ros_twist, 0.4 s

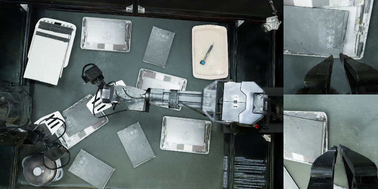R 36 91 46, -2 30 -95, 58 -77 -26, 2. L -43 260 48, 9 -15 -98, -56 81 -17, 10. Camera 6 -12 840, 7 -6 -100, 0 -100 6

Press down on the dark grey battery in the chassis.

right_twist: {linear: {x: 0.000, y: 0.001, z: 0.000}, angular: {x: 0.00, y: 0.00, z: 0.00}}
right_gripper: {position: 0.003}
left_twist: {linear: {x: 0.018, y: -0.008, z: -0.028}, angular: {x: 0.00, y: 0.00, z: 0.00}}
left_gripper: {position: 0.009}
